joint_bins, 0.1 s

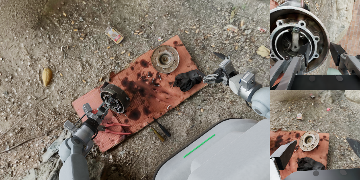R joints -114 74 29 123 11 -13 3, 308 -220 255, 82 10 -56, 12 -99 1, 101. L joints 36 -42 43 -55 -107 34 46, 414 168 143, 30 -87 -39, 13 -36 92, 40. Camera 281 149 1283, 9 -7 -99, -58 -81 0

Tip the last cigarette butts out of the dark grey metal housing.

128 128 128 128 128 128 128 255 120 129 139 123 120 126 116 0
